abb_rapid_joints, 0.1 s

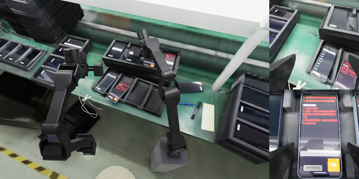R joints 19 128 130 -68 17 32, 510 -111 174, 47 -15 -87, -30 -95 0, 85. L joints -1 71 74 -44 0 0, 356 226 277, 77 -1 -64, -1 -100 -1, 86. Camera -149 -35 866, 53 2 -85, 1 -100 -2
T_ROB_R: MoveAbsJ [18.9,127.5,130.3,-67.7,17.2,32.4], vmax, fine, tool0;
T_ROB_R: g_MoveTo 84.9;
T_ROB_L: MoveAbsJ [-0.6,70.6,74.4,-43.8,-0.2,0.3], vmax, fine, tool0;
T_ROB_L: g_MoveTo 86.0;

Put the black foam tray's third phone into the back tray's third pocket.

T_ROB_R: MoveAbsJ [19.9,123.8,131.6,-72.3,18.3,33.1], vmax, fine, tool0;
T_ROB_R: g_MoveTo 86.0;
